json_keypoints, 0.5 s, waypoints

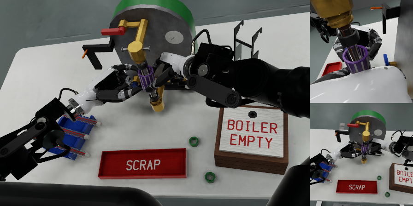R 442 -9 141, -12 92 -38, 98 4 -22, 37, tips -42 121 189, -44 176 205, -49 122 151, -69 128 142, -89 134 133. L 439 13 158, 7 -97 22, 100 6 -4, 45, tips 37 88 198, 40 167 210, 44 111 154, 66 116 149, 87 119 142. Camera 6 -209 714, 53 25 -81, 13 -97 -22
{"right": {"points": [456.7, -119.2, 185.8, 414.1, -10.2, 146.8, 469.5, -7.9, 134.4], "thumb": [-42.1, 121.4, 189.0], "index": [-44.1, 176.4, 205.1], "middle": [-49.2, 121.9, 151.5], "ring": [-68.9, 127.9, 141.6], "little": [-88.6, 134.4, 132.5]}, "left": {"points": [430.3, 129.9, 130.6, 471.3, 15.3, 156.4, 406.0, 11.2, 158.8], "thumb": [37.1, 88.3, 198.2], "index": [40.3, 167.2, 210.3], "middle": [43.6, 111.2, 154.5], "ring": [65.5, 115.5, 148.5], "little": [86.9, 118.6, 142.1]}}

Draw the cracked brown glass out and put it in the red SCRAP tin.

{"right": {"points": [456.8, -119.2, 186.0, 421.5, -10.0, 145.2, 462.1, -8.2, 136.1], "thumb": [-42.1, 121.3, 189.1]}, "left": {"points": [424.3, 135.4, 105.3, 467.6, 22.2, 131.3, 405.6, 15.9, 132.8], "thumb": [37.1, 87.5, 198.2]}}
